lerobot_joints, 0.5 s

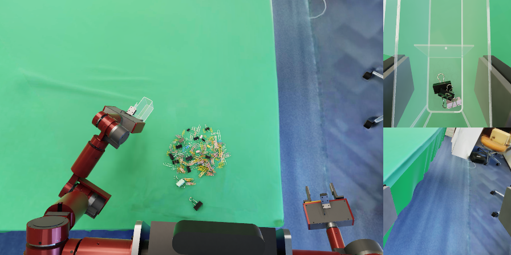R joints 52 -91 77 116 -50 -14 -153, 289 -426 100, 93 2 -37, 13 -95 27, 78. L joints -116 -84 122 -98 -16 88 -9, 549 315 82, 42 -22 -88, -46 -89 1, 44. Camera 7 46 1262, 40 2 -92, 5 -100 0
{"right_j1.pos": 52.0, "right_j2.pos": -91.3, "right_j3.pos": 77.0, "right_j4.pos": 115.9, "right_j5.pos": -50.4, "right_j6.pos": -14.1, "right_j7.pos": -152.8, "right_grip.pos": 100, "left_j1.pos": -116.2, "left_j2.pos": -84.4, "left_j3.pos": 122.1, "left_j4.pos": -97.6, "left_j5.pos": -15.7, "left_j6.pos": 88.0, "left_j7.pos": -8.7, "left_grip.pos": 57}

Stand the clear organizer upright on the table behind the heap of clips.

{"right_j1.pos": 52.0, "right_j2.pos": -91.3, "right_j3.pos": 77.0, "right_j4.pos": 115.9, "right_j5.pos": -50.4, "right_j6.pos": -14.1, "right_j7.pos": -152.8, "right_grip.pos": 100, "left_j1.pos": -117.5, "left_j2.pos": -85.5, "left_j3.pos": 123.2, "left_j4.pos": -95.6, "left_j5.pos": -15.2, "left_j6.pos": 87.1, "left_j7.pos": -9.6, "left_grip.pos": 49}
